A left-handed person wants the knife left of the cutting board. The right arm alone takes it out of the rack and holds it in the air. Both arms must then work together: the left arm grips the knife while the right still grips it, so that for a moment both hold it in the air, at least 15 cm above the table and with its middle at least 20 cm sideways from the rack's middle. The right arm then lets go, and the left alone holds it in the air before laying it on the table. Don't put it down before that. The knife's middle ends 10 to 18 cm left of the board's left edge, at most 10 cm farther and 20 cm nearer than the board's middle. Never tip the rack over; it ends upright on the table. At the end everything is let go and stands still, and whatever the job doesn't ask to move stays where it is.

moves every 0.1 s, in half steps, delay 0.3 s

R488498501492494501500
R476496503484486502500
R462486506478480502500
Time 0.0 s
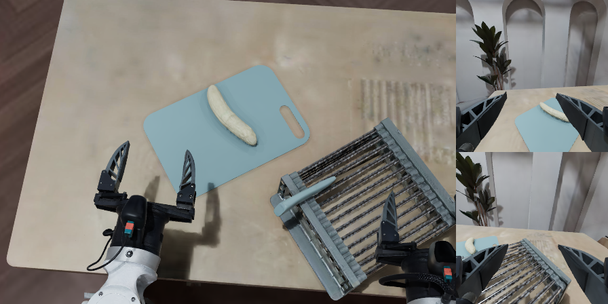C568 R574706317509519598599493493088e563702176 L472705336516505599599501483088e454703193

R455484507470480503500
R445480508466482506500
R437478511465486510500
R441484509463496510500
R461480512479500506500e681454592
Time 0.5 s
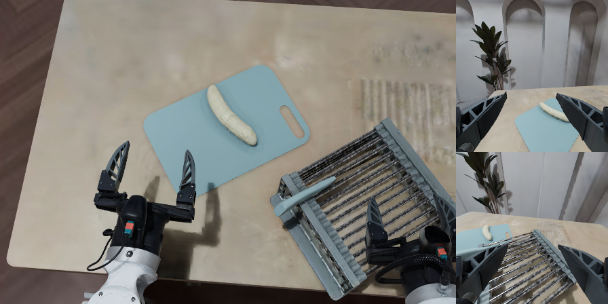C568 R564708316494545589600498508088e569703184 L472705336516505599599501483088e454703193

R458502499460504502500e667444622
R445516494446512506500e605452651
R437520491436520507500e531468670
R430522488430528508500e554432695
R424520486428532508500e608356731
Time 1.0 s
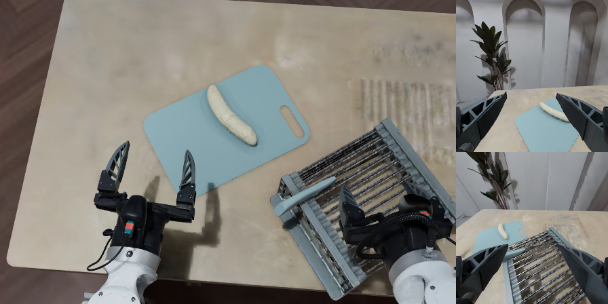C568 R553703320487556582599511508088e585700204 L472705336516505599599501483088e454703193

R434522481428538504500e632278747
R463528476427548496500e602256730
R502530478432560489500e556262691
R515520490444564488500e509288652
R513504505459562491500e477326615
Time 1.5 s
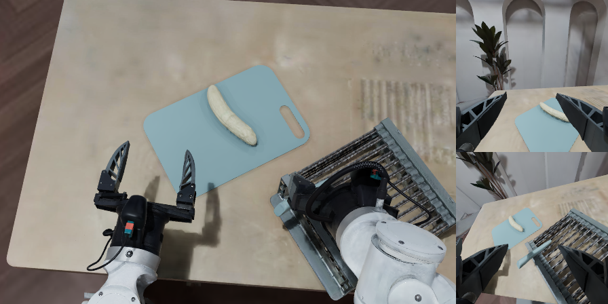C568 R532705320486578560596526489088e595682235 L472705336516505599599501483088e454703193

R498490518473554493500e453374582
R482490518479542496500
R473496511480538500500
R473500509482538502500
R477500509484536500500
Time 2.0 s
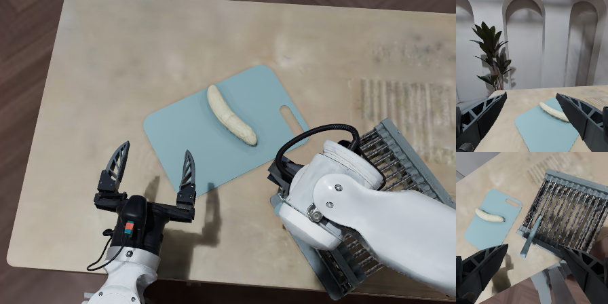C568 R530709318508596528579511439088e593648262 L472705336516505599599501483088e454703193

R481502506486530500500e452466521
R485500506488526499500
R493498507496514498500
R498498504
hold
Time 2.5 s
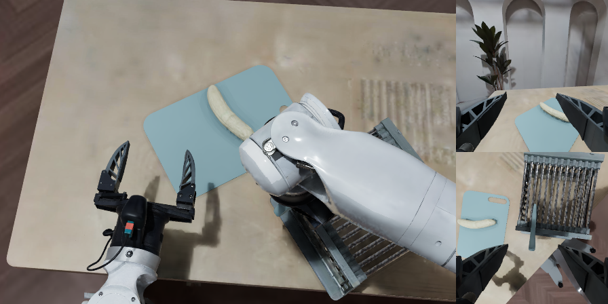C568 R524710318512599509557501418088e582640269 L472705336516505599599501483088e454703193

hold
R502522500500500500485
R502546500500500500485
R506568497498500498477
R506574497498500498484
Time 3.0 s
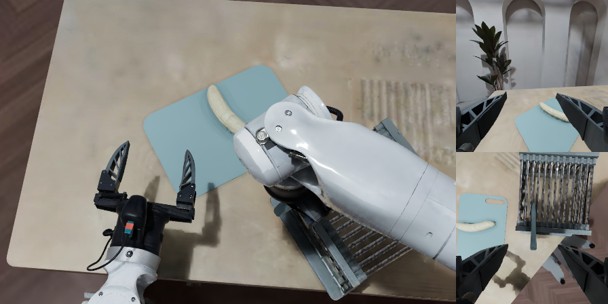C568 R523711319513599509556501417082e580640269 L472705336516505599599501483088e454703193

R504560498498500500476
R504544498498500500483e497534494
R502522500500500500460e500524496
R497510494498500500460
R498502498500500500468
